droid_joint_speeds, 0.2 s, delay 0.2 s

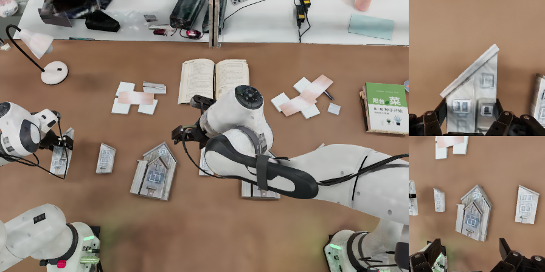R joints 88 11 -30 -114 34 143 35, 314 82 286, -1 46 -89, 2 -89 -46, 87. L joints 33 -2 -17 -159 -7 156 17, 363 630 66, 0 -6 -100, 11 -99 6, 72. Camera 1 4 1129, 38 2 -93, 3 -100 -1

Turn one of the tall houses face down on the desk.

[0.00, 0.00, 0.00, 0.00, 0.00, 0.00, 0.00, 0.00, -0.11, -0.12, 0.10, 0.09, -0.77, -0.49, 0.64, 0.64]
